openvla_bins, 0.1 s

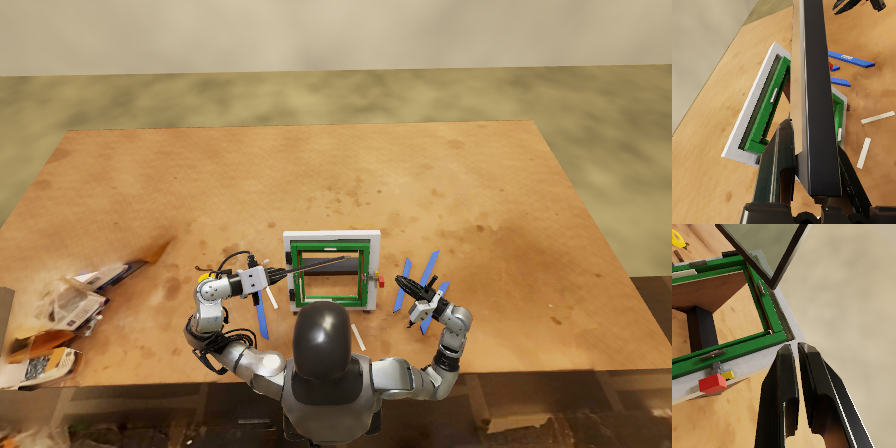R 170 148 797, -79 -52 33, 35 -81 -47, 4. L -132 121 731, 81 -13 57, 25 96 -13, 8. Camera 1034, 0 -55 -84

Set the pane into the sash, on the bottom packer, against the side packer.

128 128 128 128 128 128 10 136 133 144 110 129 140 0
